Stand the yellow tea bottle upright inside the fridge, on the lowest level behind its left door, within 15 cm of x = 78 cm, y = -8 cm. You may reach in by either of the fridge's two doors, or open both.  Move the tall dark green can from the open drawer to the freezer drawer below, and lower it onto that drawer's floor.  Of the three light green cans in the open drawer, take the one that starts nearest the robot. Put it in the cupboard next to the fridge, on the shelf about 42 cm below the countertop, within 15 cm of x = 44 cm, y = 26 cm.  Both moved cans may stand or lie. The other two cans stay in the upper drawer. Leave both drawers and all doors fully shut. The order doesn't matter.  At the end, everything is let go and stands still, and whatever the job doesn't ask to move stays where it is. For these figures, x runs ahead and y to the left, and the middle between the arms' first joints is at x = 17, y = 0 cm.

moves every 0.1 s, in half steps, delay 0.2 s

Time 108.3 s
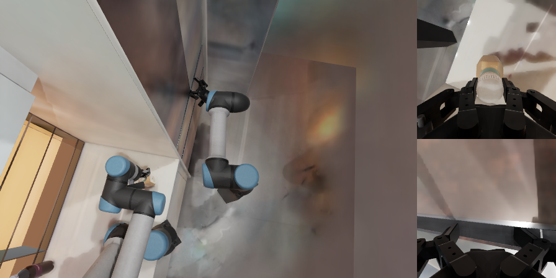C573 R473835451427457554452476416084 L422774287500600500403500475037

hold
hold
hold
hold
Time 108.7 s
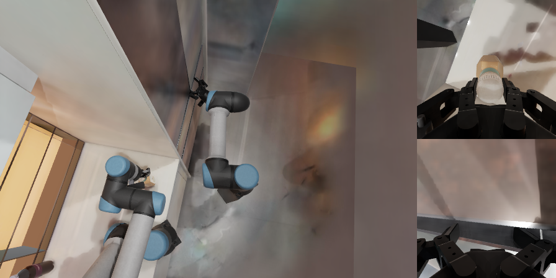C573 R472834451427457554452476416084 L422774287500600500403500475037

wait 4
R504498501
R506498501502500502500
R512498500
R516498499503502505500
R525502496
R529502495503502505500
R535504494503502507500
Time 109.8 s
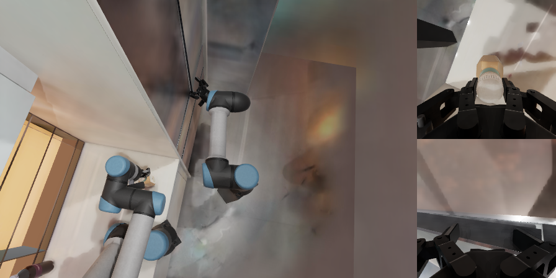C573 R474833451428455553452477415084 L422774287500600500403500475037

R537504494505502509500
R544506493504502511500
R550508494502500512500
R556510493499498516500
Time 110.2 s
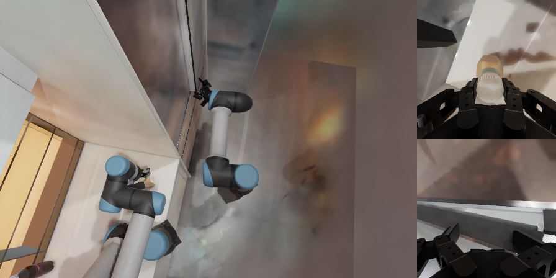C573 R480833450431450553452477415084 L422774287500600500403500475037

R559510495499496518500
R565512496499496520500
R569512499499496520500
R577514502494496515500
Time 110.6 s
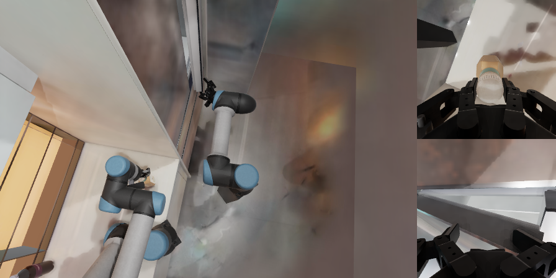C573 R490833450436443551456474414084 L422774287500600500403500475037

R581514503490494513500
R590514508486496510500
R593512513488498512500
R598512520488504512500
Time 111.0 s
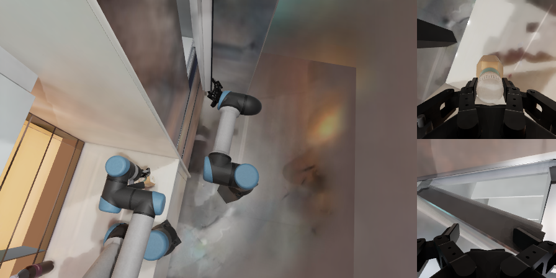C573 R504834450440439551461466414084 L422774287500600500403500475037

R600514522488508512500
R601514528486510512500
R598514532486510512500
R595514539488510514500
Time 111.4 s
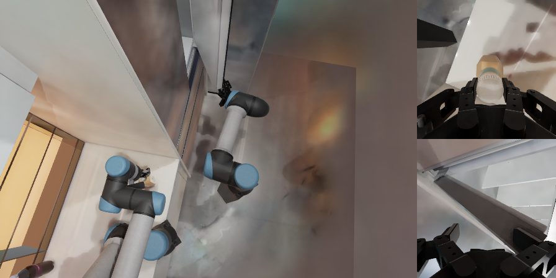C573 R521835454446438557462457418084 L422774287500600500403500475037

R595514541488512514500
R588514546490512515500
R584514548490512513500
R572512546494512509500
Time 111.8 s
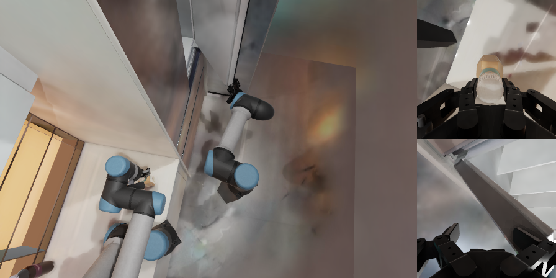C573 R539835462455439565461448424084 L422774287500600500403500475037

R566512541497514504500
R551510534498510502500
R540510529
R525510518
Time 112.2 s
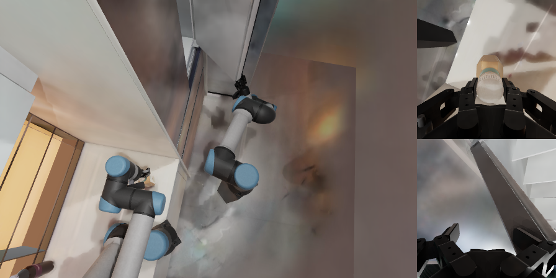C573 R551836471463438570457445428084 L422774287500600500403500475037

R517510511
R511532492
R512552478
R497568455486498498500
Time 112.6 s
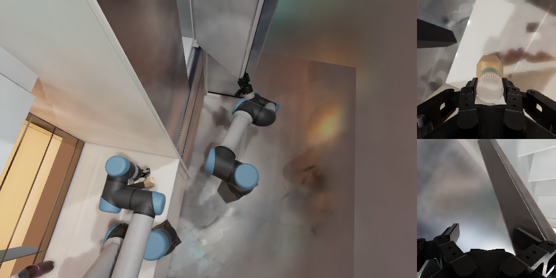C573 R556836474464439570457444429084 L422774287500600500403500475037

R483570443473494494500
R457558428451490490500
R445542426439486488500
R429522414426482494500
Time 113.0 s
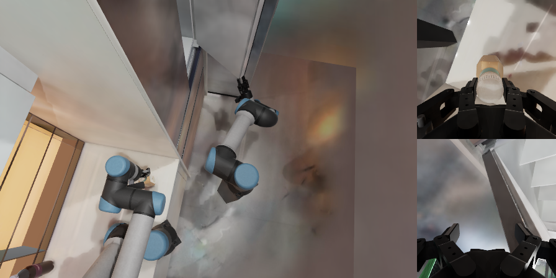C573 R555846467461448576457438435084 L422774287500600500403500475037

R424516405419480497500
R416506389414478507500
R412500381413478510500
R411492370416480517500
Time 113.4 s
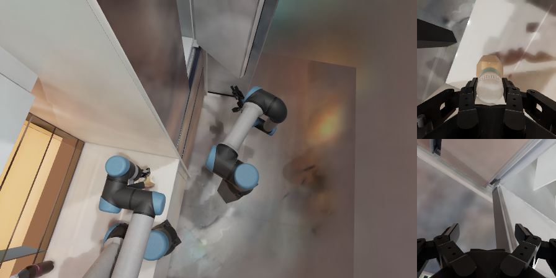C573 R542850451451488586460415466084 L422774287500600500403500475037

R414490369418482517500
R420484368423482516500
R422482366425482514500
R424478364432480509500 L530500491500534500490
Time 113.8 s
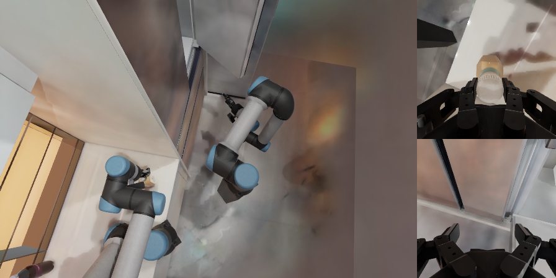C573 R526849428440527575471405511084 L422774287500600500403500475037

R427478363436478508500 L558500481500566498490
R431474361441476505500 L582502471500594498490
R433472360443474503500 L584504469501596496490
R436470358445472499500 L586506467501598496490
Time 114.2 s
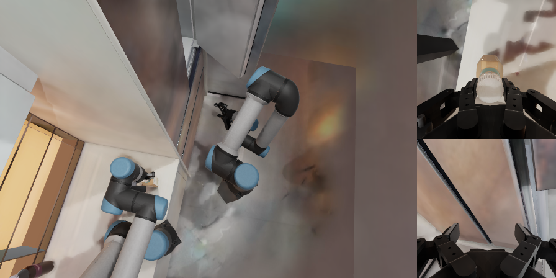C573 R513845403429551548473417548084 L428774285501600500400501500037

R440468359447470500500 L586508467501598496490
R443464359451466500500 L584510467500598498490
R445462360451464500500 L584512467502598498490
R450458358453462501500 L580518466502598498490
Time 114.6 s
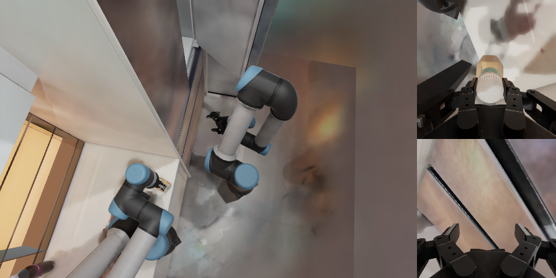C573 R501839377423562514462438569084 L444774280503600500419502558037

R452456357454464499500 L579522464502598500490
R456452357455462501500 L574528465502598502490
R458450358455460501500 L574528467501598504490
R464444361455458501500 L568532468501596504490
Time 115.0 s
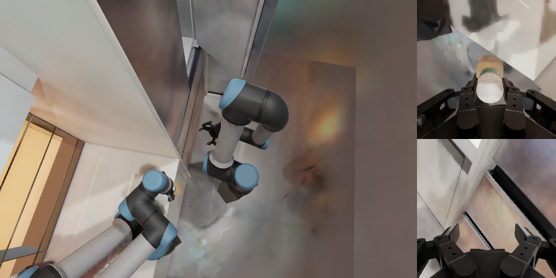C573 R492831351424561477445460573084 L459777274503600499468502595037

R465442361455456501500 L566532470503594507490
R469438363455456501500 L540522480501560504490
R469436363455456503500 L516510490502526502490
R473430366455456501500
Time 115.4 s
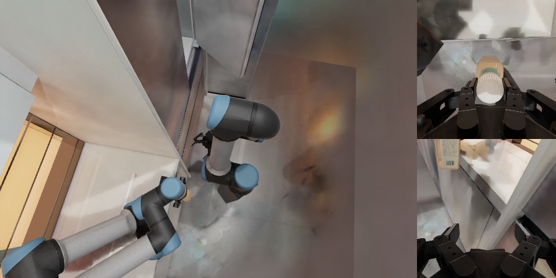C573 R485821324435549441426480564084 L471782269500600500526500597037

R473428364455454501500
R477432377458456499500
R478436387460458500500
R486462435476476500500
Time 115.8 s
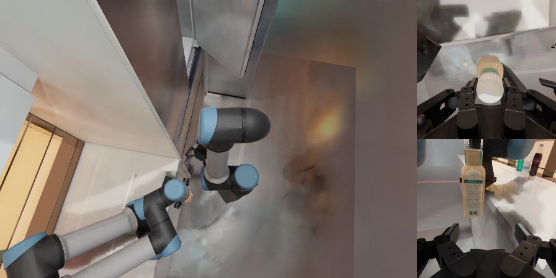C573 R480808299456528415410495544084 L472783268500600500531500595037

R494484473490490500500
hold
hold
hold
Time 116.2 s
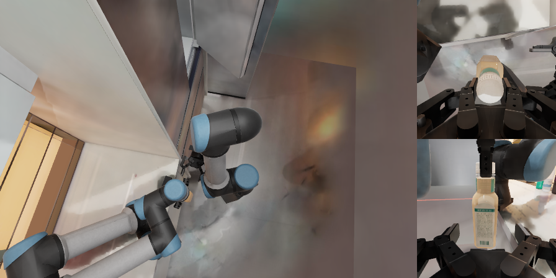C573 R478802288469516406405500531084 L472783268500600500532500595037

hold
R490506472
R481510440
R475514417
R475514415
R477514417
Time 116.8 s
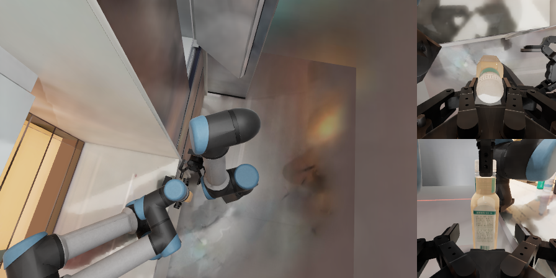C573 R476803282469515406405500531084 L472783268500600500532500595037

R477514417
R486508449500500500460
R494504477498500500460
R500500498498500500460
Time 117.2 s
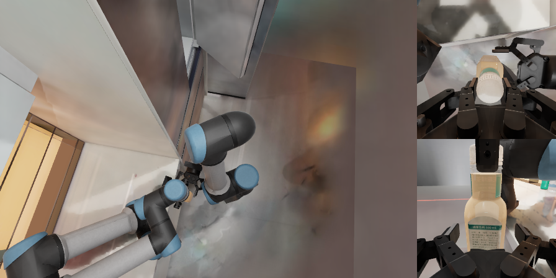C573 R472806267469516406405500531084 L472783268500600500532500595037

R500500498498500500460
R500500500500500500460
R500500500500500500460
R500500500500500500460
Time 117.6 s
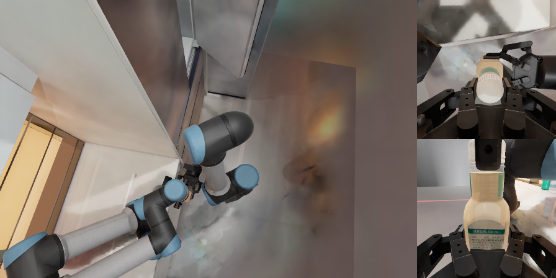C573 R472806266469515406405500531054 L472783268499600500532500595037

hold
hold
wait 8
L500500500500500500540
L500500500500500500540
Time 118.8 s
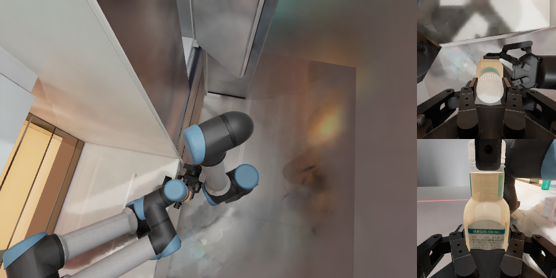C573 R472806266469515406405500531054 L472783268499600500532500595037

L500500500500500500540
L500500500500500500540
L500500500500500500530
L500500500500500500518
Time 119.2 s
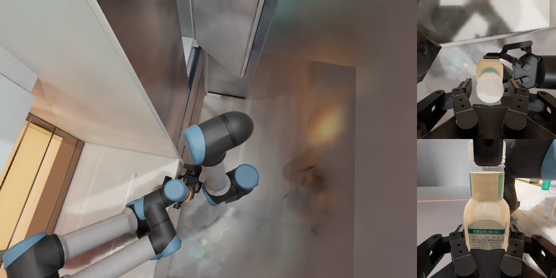C573 R472806266469515406405500531054 L472783268500600500532500595061

L500500500500500500507
hold
hold
hold
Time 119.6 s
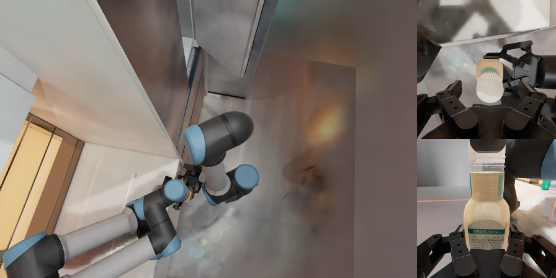C573 R472806266469515406405500531054 L472783268500600500532500595085

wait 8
L500462500
L500422500
L473392504500496500500
L446390508498492500500
R515492543 L417396511498488500500
R531484588 L407402511500486500500
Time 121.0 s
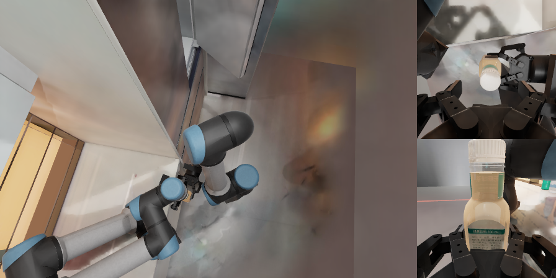C573 R472806266469515406405500531054 L469770268499600500531500595085

R533484635503512494490 L407416511502484500500
R523490647506524491490 L413424510502486498500
R513496658508538485490 L448456506500492498500
R509496657509542483490 L477480502
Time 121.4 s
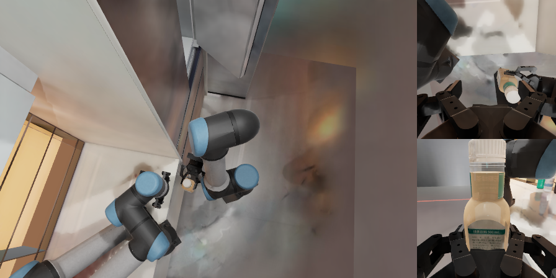C573 R476804282466516407406502535054 L453753270499600500522501597085

R509498659509548481490
R507498659507548483490
R509500659506550485490
R509500659506550485490
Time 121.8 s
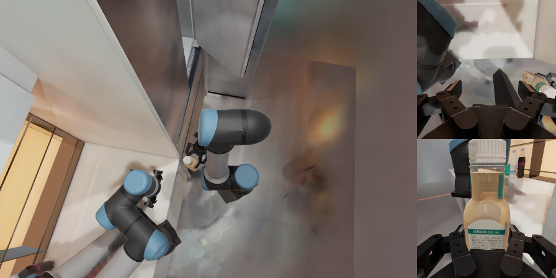C573 R478803312444526421420508559054 L449749271500600500520500598085

R513498662506550485490
R513496662506550487490
R515496660506548489490
R515496660506548491490
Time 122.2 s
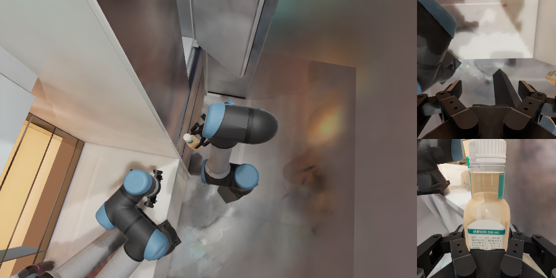C573 R480803341425535443444512582054 L449749271500600500520500598085

R519494661505548493490
R519492659505548495490
R521492659505546497490
R521490659504542499490
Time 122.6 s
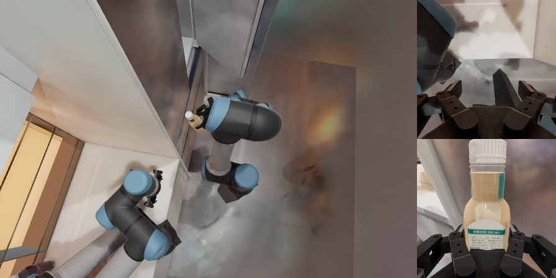C573 R483802370414541470472511595054 L449749271500600500520500598085

R523490660504540499490
R523488660504538501490
R521486659504536501490
R517484661504534501490
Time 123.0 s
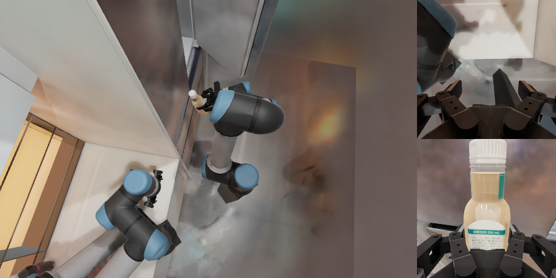C573 R487800399410543495499508600054 L449749271500600500520500598085

R501484656508526499490
R487486656511522498490
R449486640515510496490
R421486627515504496490
